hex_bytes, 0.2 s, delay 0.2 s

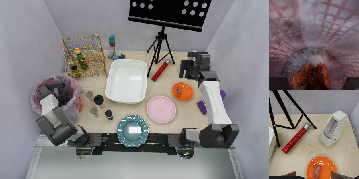R 308 724 507, 0 67 75, 100 1 -1, 74. L -448 905 383, -3 88 47, 99 -5 16, 34. Camera 954, 0 87 49, 100 0 0

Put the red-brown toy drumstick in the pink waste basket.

8008008008008008000008038057FB800800800FFF
